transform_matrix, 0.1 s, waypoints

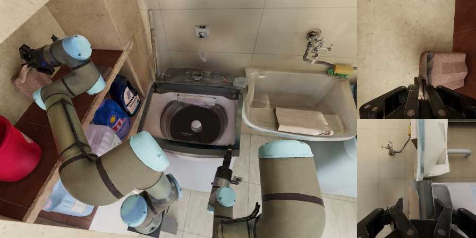R 385 -60 98, 99 -13 -4, -4 2 -100, 71. L 385 761 615, 0 96 -28, 0 -28 -96, 9. Camera -52 -3 1047, 51 22 -83, 21 -97 -13
right matrix: -0.134 -0.039 0.990 0.385 -0.991 0.020 -0.133 -0.060 -0.014 -0.999 -0.041 0.098; gripper: 0.071
left matrix: 1.000 -0.001 -0.002 0.385 0.002 -0.282 0.959 0.761 -0.001 -0.959 -0.282 0.615; gripper: 0.009

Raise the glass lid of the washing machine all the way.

right matrix: -0.134 -0.037 0.990 0.384 -0.991 0.019 -0.133 -0.059 -0.014 -0.999 -0.040 0.098; gripper: 0.070
left matrix: 1.000 -0.001 -0.005 0.389 0.005 -0.292 0.956 0.746 -0.002 -0.956 -0.292 0.605; gripper: 0.000
